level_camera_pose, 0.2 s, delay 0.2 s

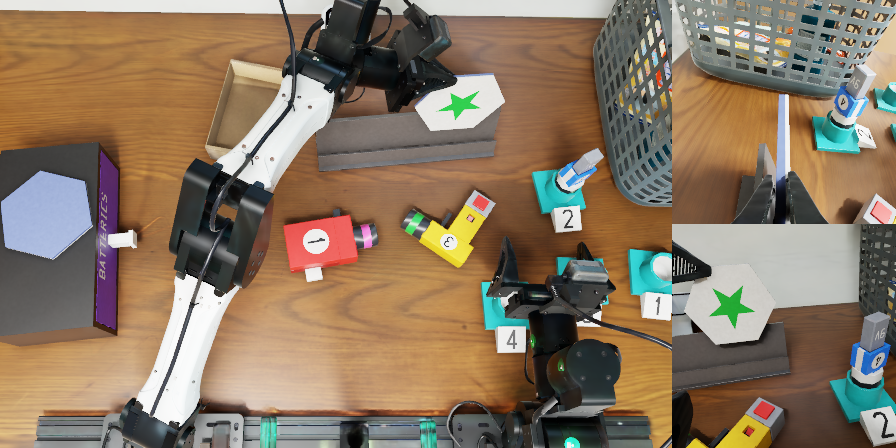R 290 718 216, 4 8 100, 100 4 -4, 98. L 175 711 473, 95 31 5, 10 -14 -99, 7. Camera 900, 2 94 33, 100 -2 0
R573680304504508600600504496098 L544678368595531505510486401007

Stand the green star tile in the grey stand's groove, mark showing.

L545681370595532505510486401000
